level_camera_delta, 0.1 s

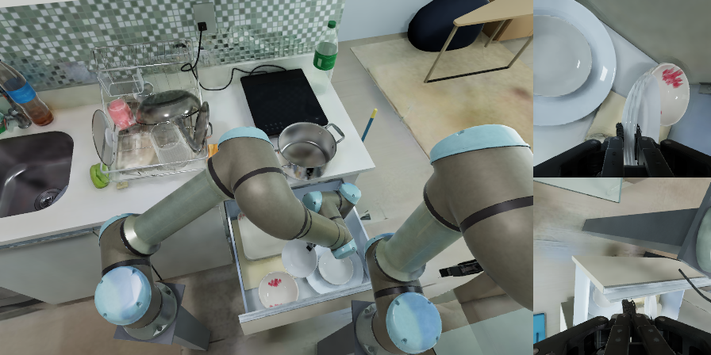R 550 906 258, -53 85 3, -81 -50 -32, 0. L 197 1148 425, -31 91 -28, -69 -42 -59, 12. Camera 949, 2 84 55, 100 -2 0

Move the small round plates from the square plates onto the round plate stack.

R500500500500500500501 L515500496501485499488
